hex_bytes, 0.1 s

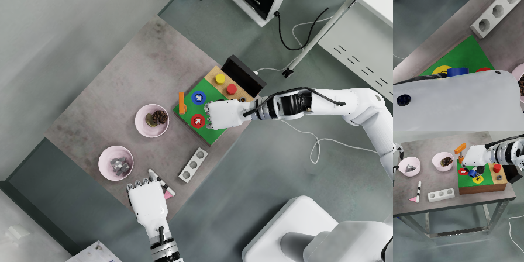R 68 886 170, -11 98 -16, -98 -14 -17, 32, tips -39 124 190, -45 173 208, -50 121 152, -70 125 143, -91 131 136. L -123 795 -23, -11 88 46, -20 -47 86, 26, tips 22 98 202, 22 159 213, 33 118 159, 55 122 155, 77 127 151. Camera 1001, 0 99 16, 100 0 0

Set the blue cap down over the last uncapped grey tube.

78A7627EF8186127F5FFF800800800800800800800800800800800800800800800800800800800800800B46800800800800800800800800800800800800800800800
